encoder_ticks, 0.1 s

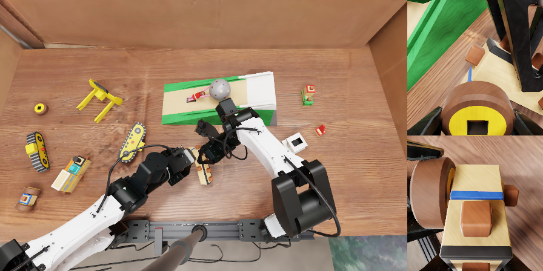R joints 23 99 66 -60 -41 -20, 227 -34 104, -27 58 -77, 58 -54 -61, 31. L joints -44 63 24 2 1 15, 231 27 110, 56 -57 -61, -79 -58 -18, 51. Camera 53 -33 850, 33 0 -95, -1 -100 0
2311,3175,2794,1363,1585,1815,31,1551,2765,2319,2066,2063,2224,51

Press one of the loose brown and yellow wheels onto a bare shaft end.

2310,3175,2794,1363,1585,1816,0,1553,2767,2324,2067,2060,2226,9
